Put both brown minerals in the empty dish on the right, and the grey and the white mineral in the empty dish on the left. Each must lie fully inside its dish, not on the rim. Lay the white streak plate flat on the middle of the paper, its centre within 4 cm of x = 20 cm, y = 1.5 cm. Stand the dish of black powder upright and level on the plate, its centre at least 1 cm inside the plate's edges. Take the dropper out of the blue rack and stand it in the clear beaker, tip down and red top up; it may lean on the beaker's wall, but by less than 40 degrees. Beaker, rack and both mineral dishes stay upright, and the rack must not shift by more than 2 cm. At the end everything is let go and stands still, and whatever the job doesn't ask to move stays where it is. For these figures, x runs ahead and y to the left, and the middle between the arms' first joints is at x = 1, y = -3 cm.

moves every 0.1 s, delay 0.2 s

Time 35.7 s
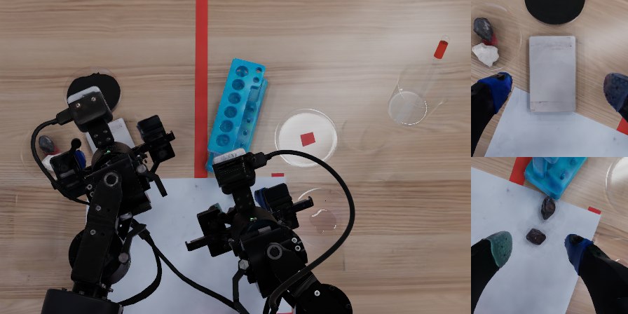C572 R504708300482585550594499535049e551661233 L460707322476580554592501540083e461664241

hold
R498513500 L500513502500499500500
R496526500 L498526504500497500500
R497532498 L498533501499497500500
R499530499 L498529502
R500522500 L500523500
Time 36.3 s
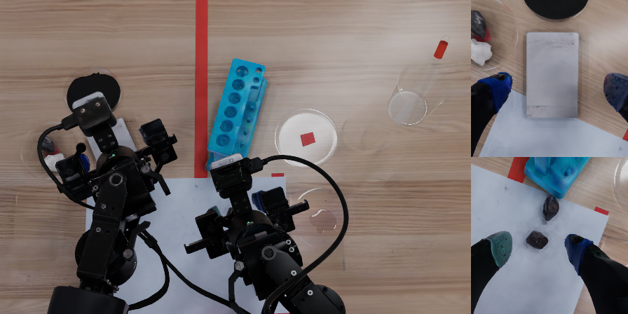C572 R503714300482584551594499535049e549661233 L460713322474580554591501542083e463664241

R501517500 L500517500
R501507501499501500460 L500508501500499499460
R501502501500501500460 L500502502500500499460
R500499502500500500464 L499499503500500499460
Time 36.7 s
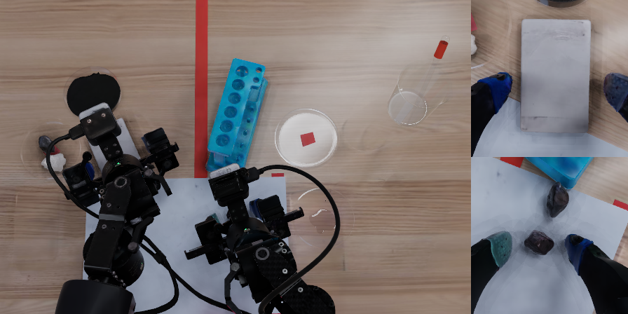C572 R503723299482585550593499536043e547662233 L460722322473580553590502543077e465664243

R500499501500500500476 L499499502500500500460
R501499502500501500476 L499499502500500500460
R501499502500501501476 L499499502501500500460
R500491502 L499489502
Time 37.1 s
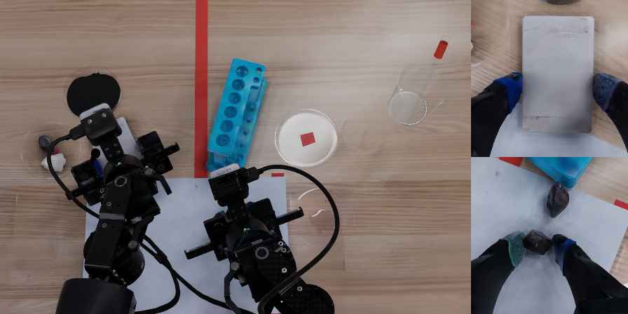C572 R503723300482585550593499535025e547662234 L460722322474581553590501543062e465663244

R501484501 L498479502
R500471502 L497464504e487501496
R502466500 L495456503e486501496
R501476501 L497470503
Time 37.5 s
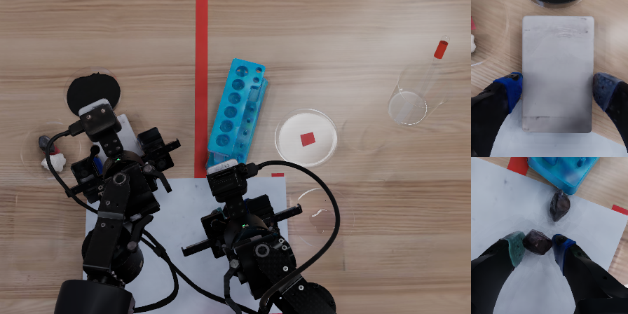C572 R502718300481585549594500535025e547662234 L461717322475582552590500543062e464664243

R500491501 L498487504
R502501498 L498499499
R502501499 L497500500
R502501499 L497499500
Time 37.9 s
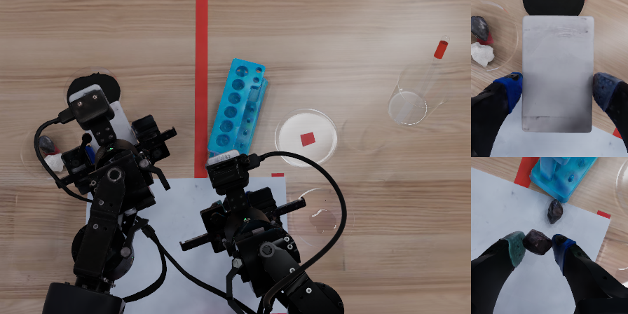C572 R502711301481584550594500535025e549661233 L461708323475581554590500543062e461664242

L497499501
L497499501
R502501499 L497499500
L497499500
L497499501
L497498501
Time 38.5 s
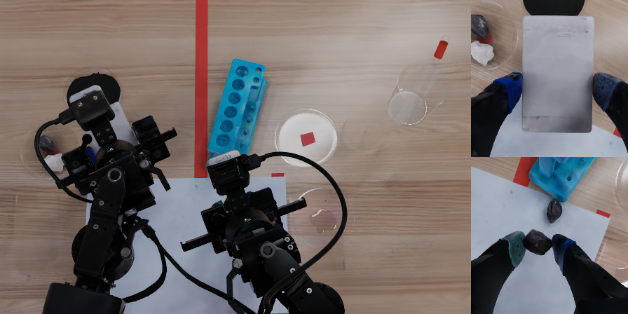C572 R502711300481584550594500535025e549661233 L461708323475581553590500543062e461664242

L497499501
L497499501
L496498501
L497498501
L497498501
L497498501
L497498501
L497498501
L497499501
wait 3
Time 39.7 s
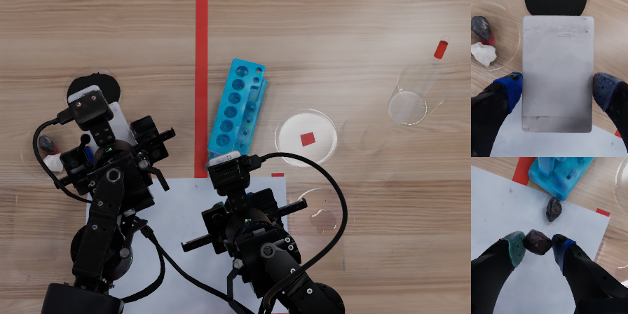C572 R503711300481585550594500535025e549661233 L460708323475581554590500543062e461664241

R506500504500501500490 L504500495500504500490
R513499507500503500490 L508501490500509500490
R522499513501505499490 L514502482500514500490
R526498517501505500490 L517503477500517500490
R529498521501506500490 L519503475500518500490
R531497526501508500490 L519503475499518500490
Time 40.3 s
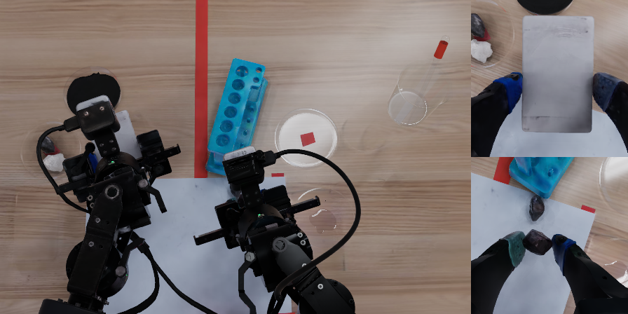C572 R508712302484585550595500531025e551661233 L463708318481580557595501530062e458664237

R520498518501505500490 L513501484500512499490
R519497519501505500490 L513501484500512499490
R521499523500506500490 L515501481500515500490
R518497521501505499490 L513502484500511499490
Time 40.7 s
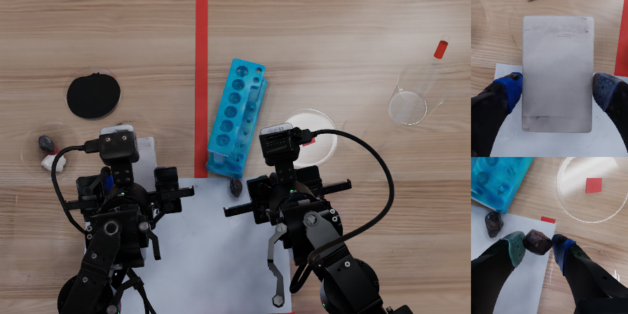C572 R518711310488585551597500523025e554660236 L469709311494580559600501509062e454663229

R516497523501505500490 L513503483500512499490
R515499527500505501490 L516501481500516500490e483494491
R514498523501505500490 L512501484499511499490
R509498525501505500490 L513502484500512499490
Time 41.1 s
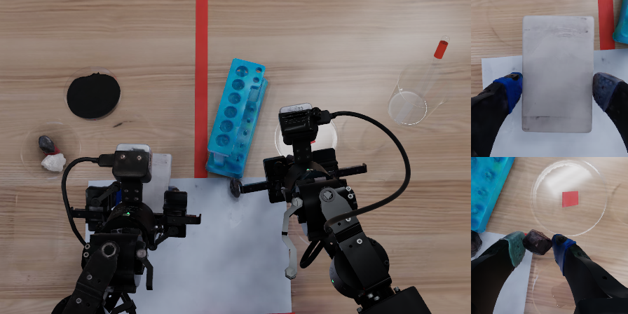C572 R525712318492585551599499516025e554660241 L475710305504580560600502490062e450661225

R508500531501506501490 L516501481501516499490
R506498525501504501490 L513502483500512500490
R506504521501503500490 L512502483500511500490
R504513520500503500490 L516500481500516499490
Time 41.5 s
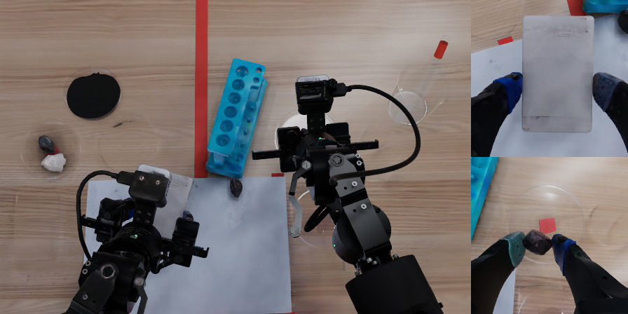C572 R530712326496585552600499509025e552660248 L479710299515580558596502474062e445659222

R503517515 L518510477499517499490
R501516509 L516518480500515500490
R500514503 L509524486499509500490
R499510502 L502524493499503500490
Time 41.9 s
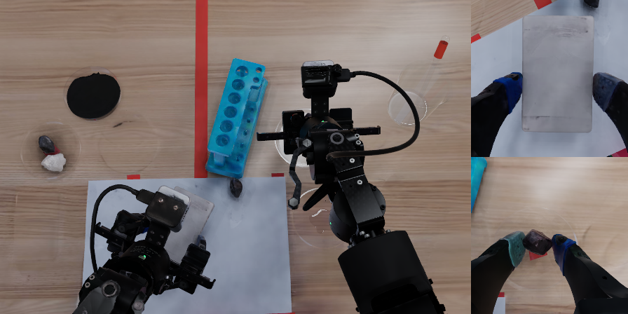C572 R532717334499585553600498505025e549660255 L486712291527580554588501453062e442658220

R498505503 L500519498
R497505503 L502513501
R498502503501500501519 L504505502500500499516
R497500502501500501519 L503501502500500499516
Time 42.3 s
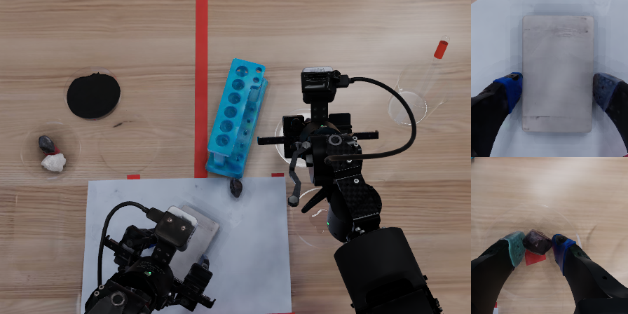C572 R533721334499585552600498505025e548660256 L486721288529581551586502449062e442658221

R497498503501500501515 L503500502500500499514
R498498502 L503500501
R498499502 L503500501
R498499502 L502500501
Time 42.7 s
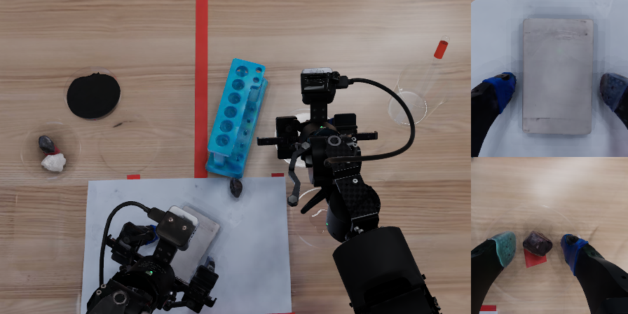C572 R533722334499585552600498505042e547660256 L487722288529580552586502449077e442658221

R498498502 L502500500
R498491502 L502494500
R498485502 L502488500
R498474504 L501477500
R501470501 L499472498
R500464502 L499467498
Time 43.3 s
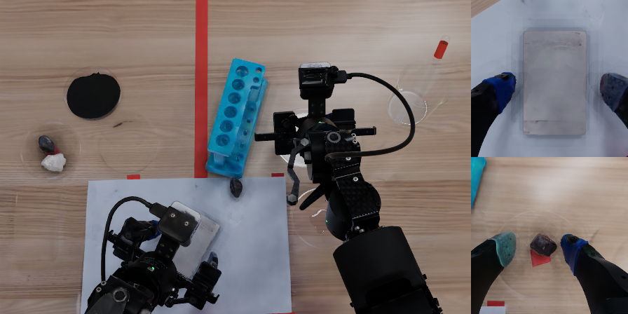C572 R531718334498585553600499505042e548660256 L488718289530580552585501448077e442658221

R499462502 L499465499
R499476502 L500479499
R499490503 L500493499
L499502497
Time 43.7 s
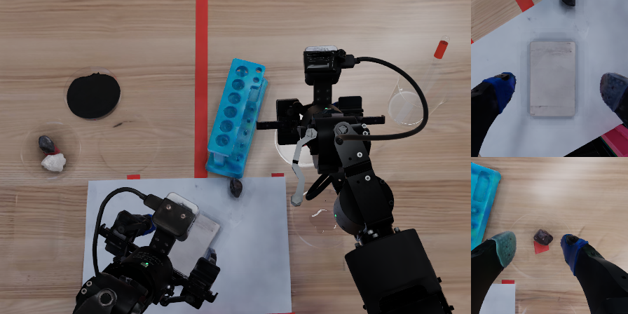C572 R531707334498585552600500505042e551659254 L488707289530580552585501448077e439656219

L498503497
L499502498
L499502498
L499502498
L499502498
L499502498
L499502498
L499501499
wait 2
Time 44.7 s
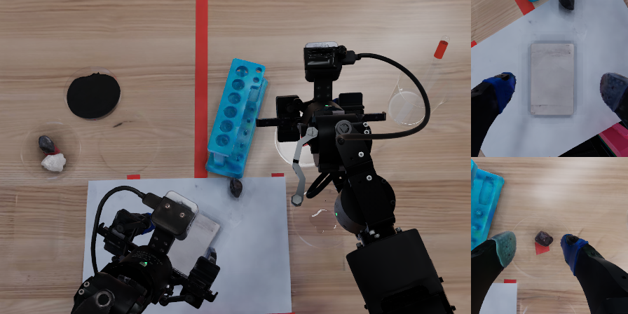C572 R531704334497585553600500505042e551659254 L488704289530580552586501448077e439656219

R500497492 L492502511500498500500
R500494485 L484503521499496501500
R496493480 L478504531499495501500
R493494479 L478502534500495501500
R490494479 L476503535500494501505
R493497487 L486501522500497501500
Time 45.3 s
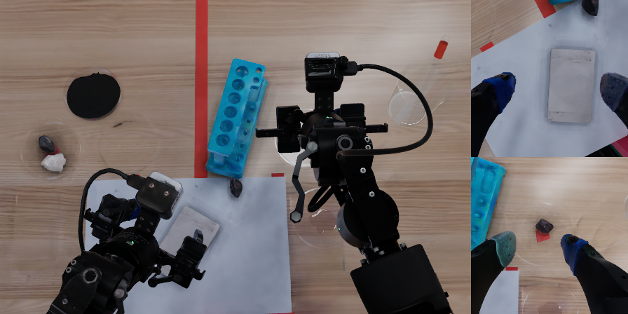C572 R531702329498585553600500504042e553660250 L482706296527581552588500453077e439657223

R489498487500500500508 L486501522500497501508
R486498483500500500508 L484502526499496500506
R479498478 L477502534500494500500
R485499485 L486500525501496500500
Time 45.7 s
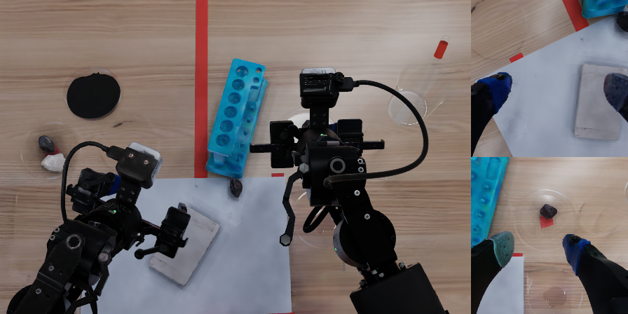C572 R529701323499585553600499503047e553660245 L475707305523582552591501458085e439659229

R484499488 L487501524500496500500
R482500486e484504487 L485502527499496499500
R475501481e480504483 L479502534500494500500
R482502486 L487500524500496500500
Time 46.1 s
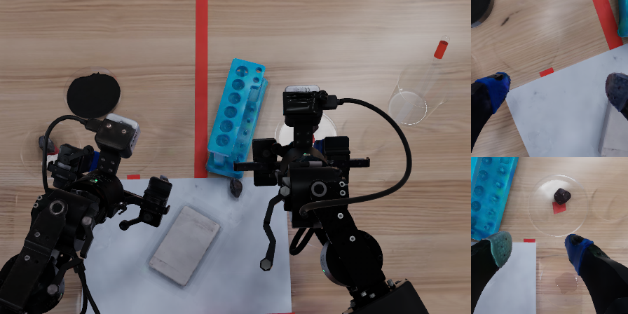C572 R523700318500584554600498503050e551661241 L468708314519583553593501464087e439659236

R484502491 L489500523500497499506
R480505491 L486501528500496499506
R475507488 L480501533500494500500
R483506490 L488499525500496499500
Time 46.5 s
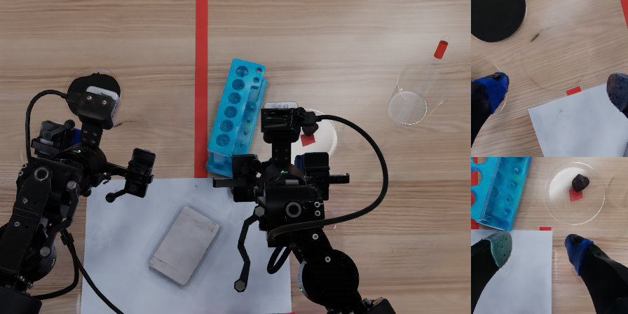C572 R518701313499585553600499503050e547662238 L462710322517584552595501469089e439660243

R487507496e487501495 L492498520500497499500
R488508500e486501498 L493499519500498499500
R488509499 L493499519501498499500
R492507500 L494498516501498499500
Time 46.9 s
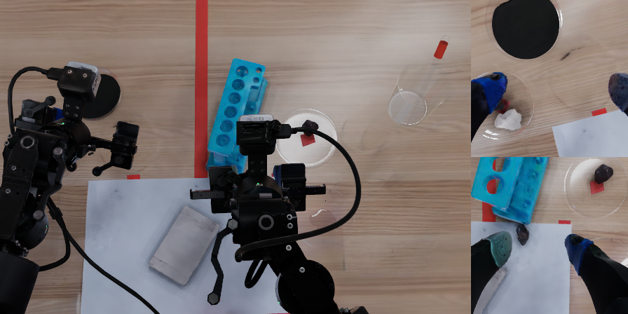C572 R511703310499585553600499504050e542662236 L455711331512585552597502475092e440659250

R492505501 L497499512
R493503501 L498499511501499499500
R494502502 L499499510
R494502502 L499498510501499499500
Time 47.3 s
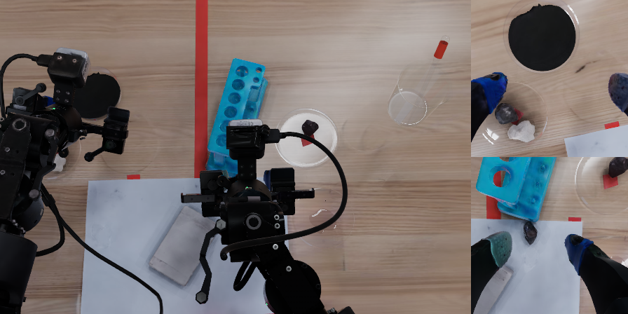C572 R508707310498585552600500504050e539663236 L451711336510585552597502478092e440657255

R493502501 L499498510
R493502501 L499498510501499499500
R496501501 L500498507
R497499502 L502498505
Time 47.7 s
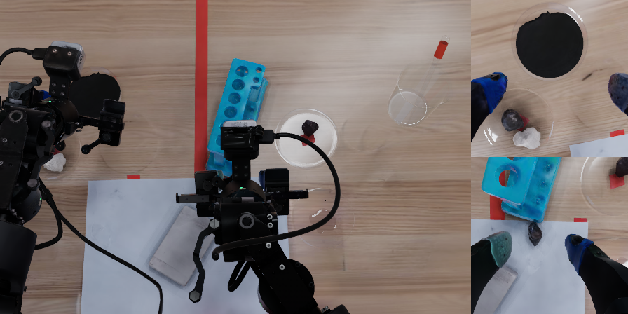C572 R506708310498585552600500504050e538663236 L449711338509585552598502479092e441656258

R498498502 L504498503
R498499501 L504498503
R498499501 L504498503
R498499501 L503498503
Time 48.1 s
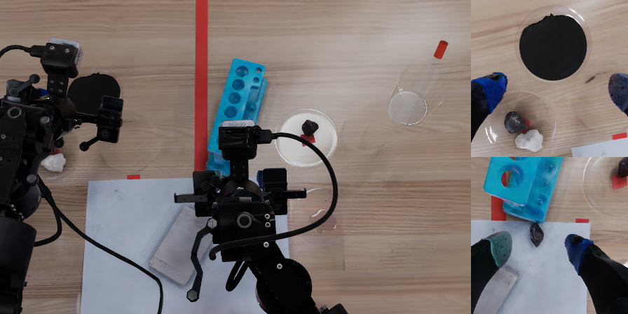C572 R505709310498585552600499504050e537663236 L448711339509585552598502480092e441656259

R498499501 L504498503
R498499501 L503498503
R498499501 L503498503
R498499500 L503498503
L503498503
L503498503
L503498502
L502499501
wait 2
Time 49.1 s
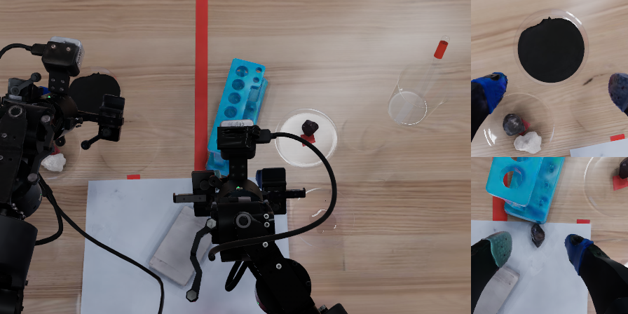C572 R505709310498585552600500504050e537663236 L449711340510584553598501480092e441656259

R499506501500502500500 L501508502503497499500
R499513502 L501518503507495499500
R500521501499503500500 L500527501506494499500
R501524501499503500500 L499532497503495499500
R501522501 L500524504501497500500
R501519500 L502513512
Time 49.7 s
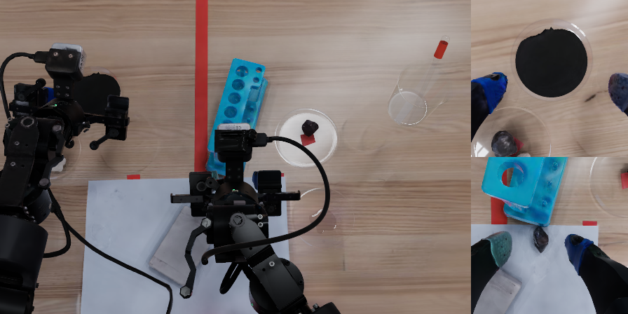C572 R504714311499585553600500502050e535663237 L449717342508578562599501486092e444657260

R502514501 L503502520
R501512500 L503499520
R501509501 L502499515
R501508500e505500506 L501499512
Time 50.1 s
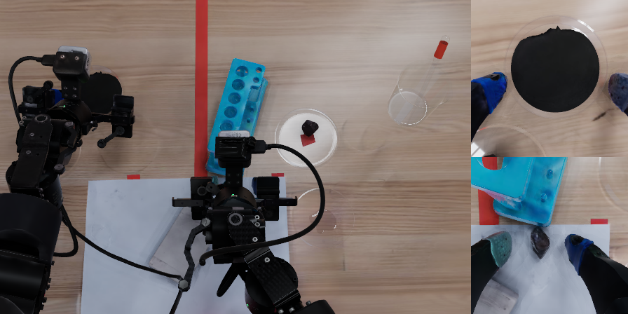C572 R504720311500585553600499501050e533663238 L450722347507578562599501488092e448654267

R501505500500500500460e506501505 L500500506500500501460
R503502501500500499460 L500500502499500501460
R502501500500500499464 L500500500499500500460
R502500501500500499481 L500500500500501500460
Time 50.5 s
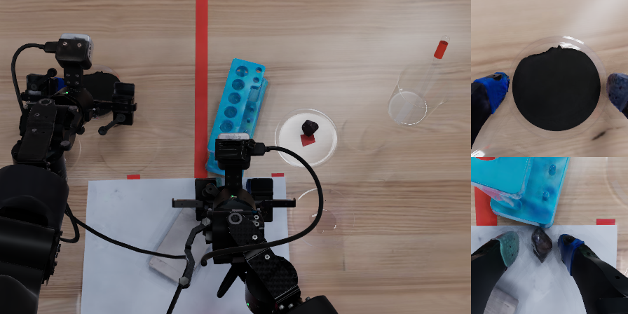C572 R504723311500585553600500500028e534663239 L450722351507578562599501488089e451650274

R501501500500500499481 L500500500500501501460
R502500501500500500481
R502493500 L499492500
R502484500 L499485499
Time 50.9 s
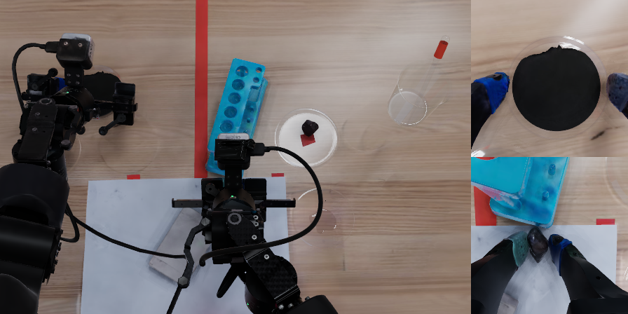C572 R504723311500585553600500500019e534663239 L450722350507578562599500488089e451650274

R501473501 L497475499
R500467500 L495471496
R501478501 L497480498
R500491501 L498492499
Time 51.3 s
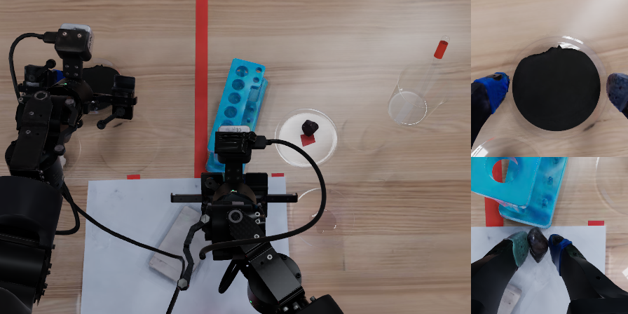C572 R504715311500585552600500500019e536663239 L451715351507579561599501487089e448653269

R502501499 L498502496
R502501499 L497502497
R502501499 L497501498
R502501499 L497501498
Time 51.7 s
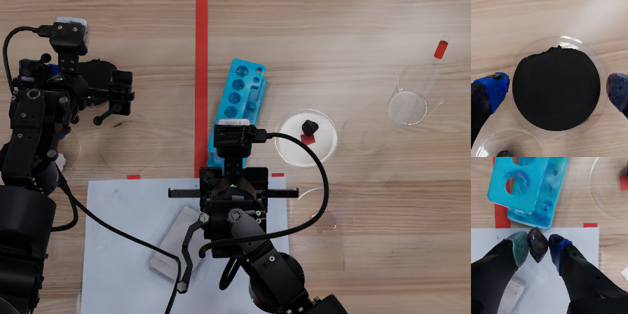C572 R503711312499585553600501500019e537663239 L451711351507578562599501486089e446654266

R502501499 L497501498
R502501499 L497502498
R502501499 L497501498
L497501499
L497501499
L498501499
L498501499
hold
L498501499
L498501499
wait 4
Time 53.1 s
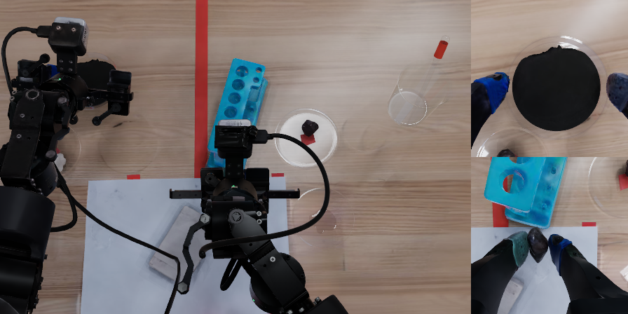C572 R504711312500585553600500500019e537663239 L451711350507578562599502487089e446655266

hold
R507497500 L507500489500501500490
R513493500500501500490 L514499478500503500490
R518491501500502500490 L520499470500505499490
R519491502 L521499468500505500490
R520491502501502500490 L521499469500505500490
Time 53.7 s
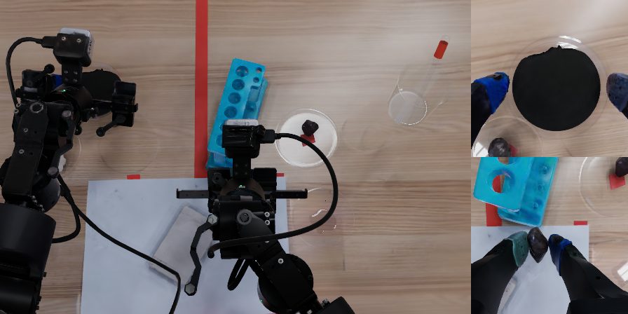C572 R507710311500585553600500500019e539663238 L454711345508578562599502485089e445657260

R521492503500503500490e504499494 L522498468500506500490
R522493505e502499495 L521498468500506501490
R524493507500503501490 L521498467500506501490
R522496510501503501490 L522498467500506500490
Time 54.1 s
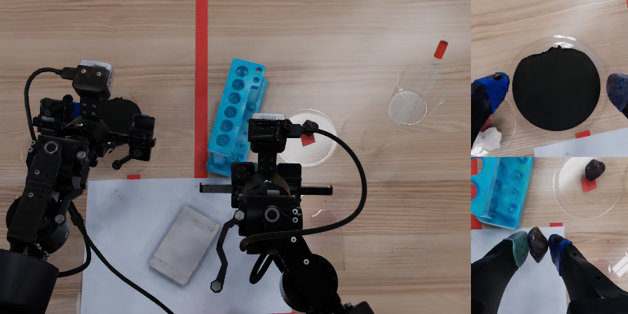C572 R515707312502585553600499497019e543662237 L461710333512578561598501479089e444660249

R522501513500503500490 L522499466500506500490
R520503515500503500490 L522499466500506501490
R518506519 L522499466500506501490
R515510520501502500490 L522498467500506500490
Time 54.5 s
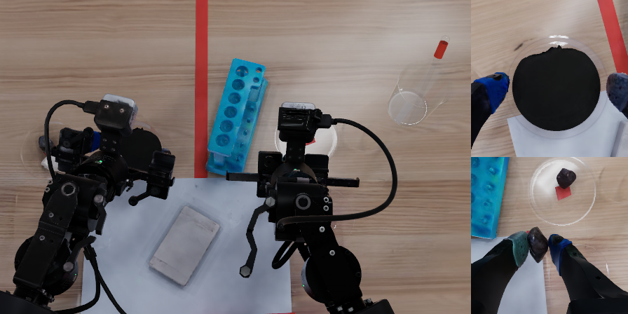C572 R524706316504585552600500494019e545662238 L469710321516578560596501472089e443661239

R513512520 L522498467500505500490
R510514516500502500490 L522498467500505500490
R508515512 L523497467501506499490
R506517509 L523496467501506499490
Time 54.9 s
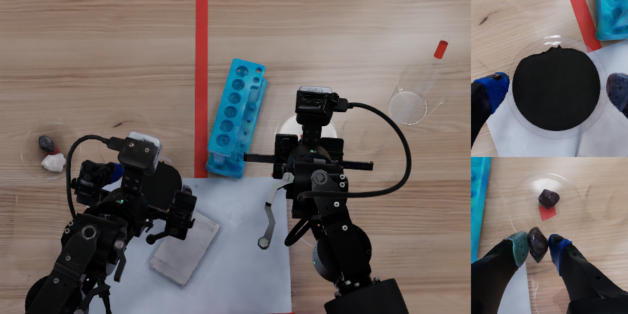C572 R529710322505585553600499492019e545662242 L476709310519579559594502467089e443661231

R503516507 L521505468500506500490
R500515505500502501490 L521512470500505500490
R499511502 L515512479500503500490
R498508502e503499505 L510514487
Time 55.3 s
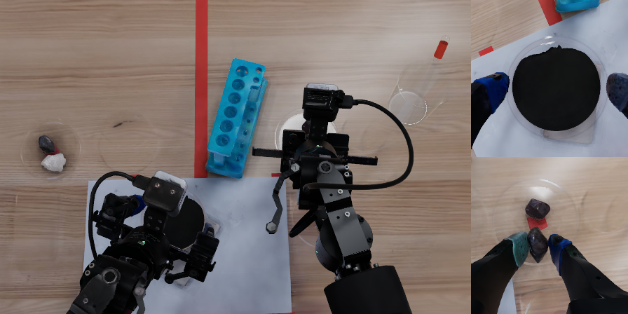C572 R532717326506585553600498491019e545662246 L485710296524578557591502459089e443659222

R500506503e505499506 L505516497
R500507502 L502516499
R500507501 L503513500
R499504501500500500521 L504505502501501499514
